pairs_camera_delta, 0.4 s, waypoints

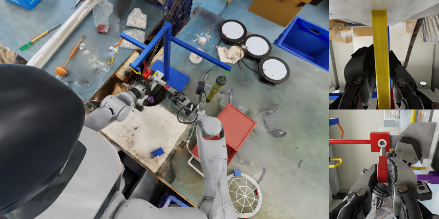R 22 -91 747, -67 -70 24, 3 30 95, 13. L -80 -138 830, 48 -55 68, -83 -53 17, 9. Camera 992, 0 -31 -95

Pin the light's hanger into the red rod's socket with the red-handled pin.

R: position x=+0 y=+0 z=+0 rotation rx=+0.0 ry=-0.1 rz=+0.1 grip=-13 | L: position x=-2 y=-3 z=-9 rotation rx=-0.8 ry=-0.4 rz=+0.0 grip=-9
